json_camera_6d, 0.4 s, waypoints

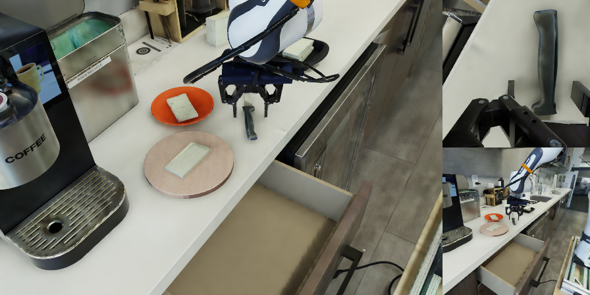R 68 -80 923, 4 73 68, -100 1 6, 66. Camera 790, -5 -73 -68
{"arm": {"position": [0.068, -0.080, 0.923], "rotation": [-0.034, 0.685, -0.728, -0.998, 0.009, 0.055], "gripper": 0.066}}

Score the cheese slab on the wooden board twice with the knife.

{"arm": {"position": [0.066, -0.079, 0.928], "rotation": [-0.040, 0.682, -0.730, -0.998, 0.008, 0.062], "gripper": 0.066}}
